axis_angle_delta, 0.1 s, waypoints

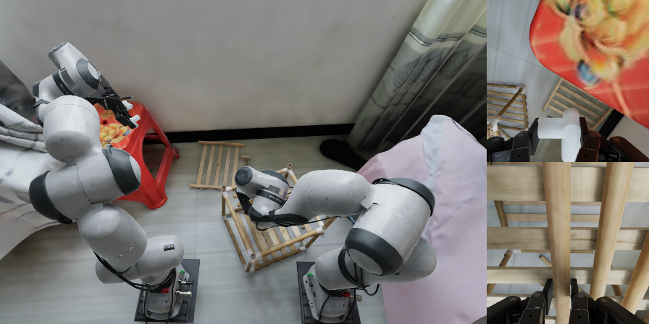R 301 -107 295, 15 -37 -92, 92 39 0, 25. L 530 488 541, 0 -31 -95, 89 44 -14, 48. Camera -170 26 1345, 54 0 -84, 2 -100 2

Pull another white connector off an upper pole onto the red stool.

right position: 0.0 0.0 -0.1; rotation: 0.39 -0.35 -0.85 0.2; gripper: 3.1
left position: 2.0 3.8 0.5; rotation: 0.98 -0.04 0.18 2.9; gripper: 0.8
